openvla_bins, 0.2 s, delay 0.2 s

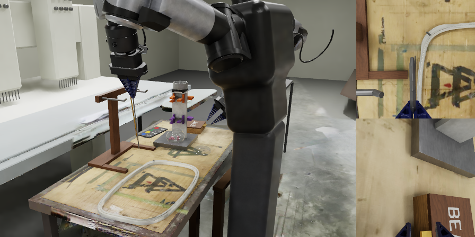R 149 11 1437, -70 67 -26, -70 -72 3, 23. L -143 -75 1001, 11 82 57, 93 12 -36, 4. Camera 497, 0 -95 -30

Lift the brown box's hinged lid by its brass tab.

130 126 132 130 125 131 59 118 128 129 129 128 128 0
